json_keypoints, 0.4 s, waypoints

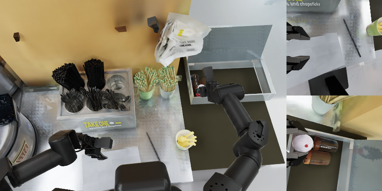R 621 -370 131, 53 6 -84, 13 -99 1, 41. L 294 174 158, -7 -41 -91, -99 16 0, 41. Camera -28 -10 1388, 45 -2 -89, -7 -100 -1
{"right": {"points": [556.7, -377.7, 232.3, 616.6, -340.1, 130.6, 624.6, -400.7, 131.3]}, "left": {"points": [302.1, 222.7, 267.3, 264.5, 178.9, 157.9, 324.2, 169.1, 158.0]}}

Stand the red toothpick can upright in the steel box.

{"right": {"points": [554.8, -375.5, 191.8, 613.6, -331.2, 90.1, 622.6, -404.8, 90.2]}, "left": {"points": [302.1, 222.6, 267.5, 264.6, 178.8, 158.0, 324.0, 169.0, 158.1]}}
